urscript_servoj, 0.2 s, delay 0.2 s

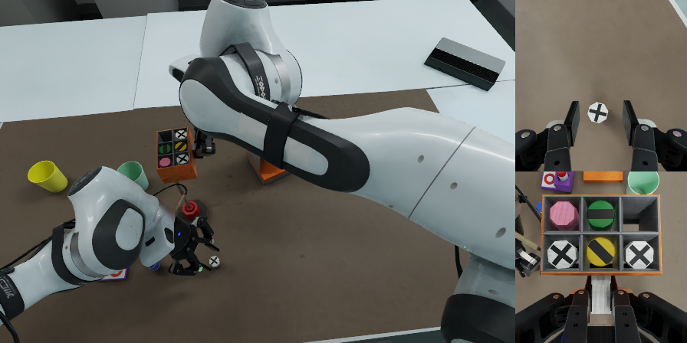R joints 33 23 5 -75 16 109 -60, 533 92 274, -5 35 -94, 100 8 -2, 19. L joints -30 -11 -5 -145 -44 129 116, 334 95 98, -22 -48 -85, -90 44 -2, 46. Camera 145 -5 810, 51 -5 -86, -10 -99 0
servoj([0.5730, 0.3987, 0.0814, -1.3177, 0.2748, 1.9026, -1.0443]) # right
rq_move(199) # right
servoj([-0.5153, -0.1960, -0.0897, -2.5336, -0.7634, 2.2522, 2.0240]) # left
rq_move(123) # left

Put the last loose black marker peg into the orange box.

rq_move(255) # right
servoj([-0.5190, -0.1436, -0.0905, -2.5184, -0.7814, 2.2720, 2.0349]) # left
rq_move(125) # left
